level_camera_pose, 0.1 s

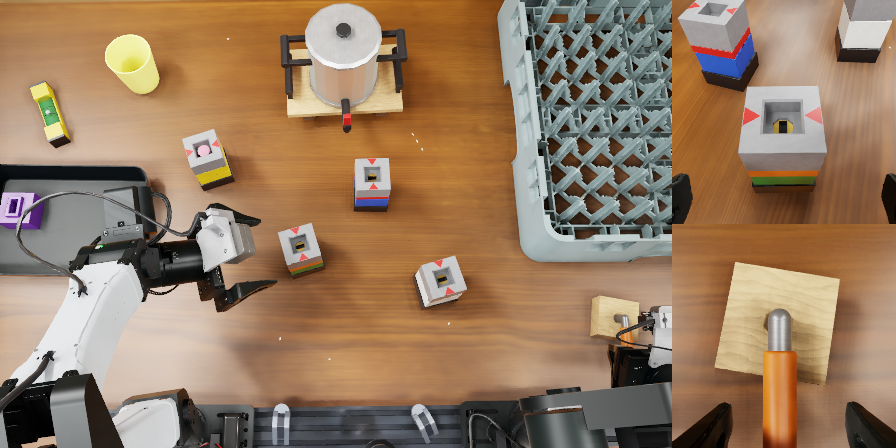R 429 850 73, 3 86 50, 100 -2 -3, 57. L -115 783 206, 83 50 24, 28 0 -96, 91. Camera 898, -1 95 30, 100 1 0
R607713268503586550600498497057 L471696302583550524528500404091

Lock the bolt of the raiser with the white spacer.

R606714268501587550600500497056 L471696302583550524528500404092
